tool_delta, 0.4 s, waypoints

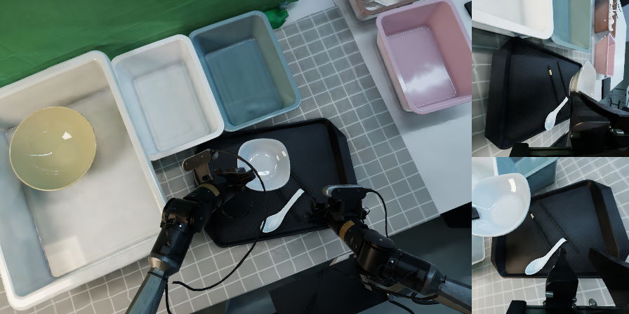R 212 873 55, -24 84 49, 97 24 7, 47. L 11 823 119, 45 76 47, 77 -59 22, 3. Camera 982, 0 98 19, 100 0 0

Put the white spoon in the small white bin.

R463436524463475545487 L525443405498506491497
